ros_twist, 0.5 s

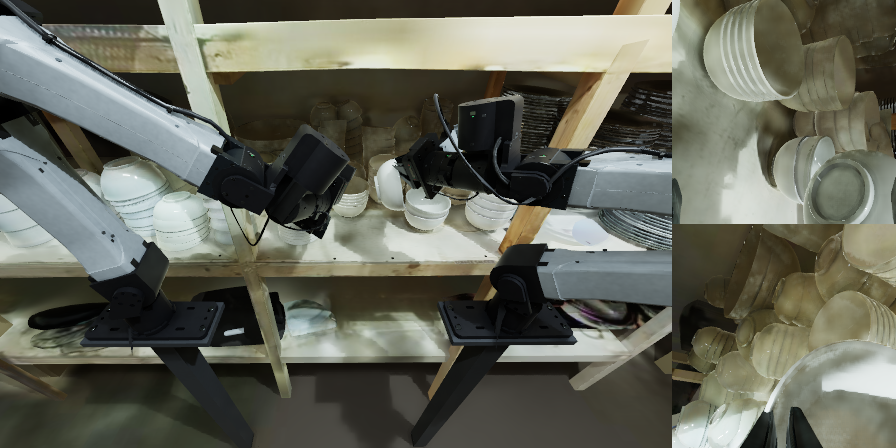R 225 -132 210, 80 53 -28, 4 -51 -86, 8. L 187 -7 160, 82 -38 -42, 25 -42 87, 98. Camera -256 -4 427, 79 -1 -61, -1 -100 1

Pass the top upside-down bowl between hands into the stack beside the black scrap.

right_twist: {linear: {x: 0.017, y: -0.056, z: 0.003}, angular: {x: -0.41, y: -0.22, z: -0.23}}
right_gripper: {position: 0.000}
left_twist: {linear: {x: 0.005, y: 0.061, z: -0.014}, angular: {x: 0.70, y: 0.04, z: 0.00}}
left_gripper: {position: 0.098}
